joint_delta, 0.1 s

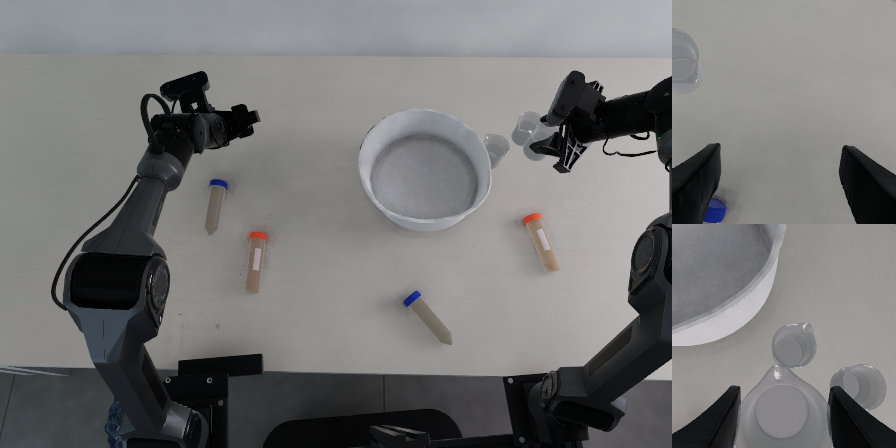R joints -21 111 -89 36 68 -94, 433 -340 185, 34 43 -84, 86 -51 8, 51. L joints -8 116 -89 -4 33 -16, 519 219 143, 54 -12 -84, 12 -97 21, 73. Camera 4 37 959, 35 -1 -94, -7 -100 -2

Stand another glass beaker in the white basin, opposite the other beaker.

R500500500500500500490 L529527493520465542501
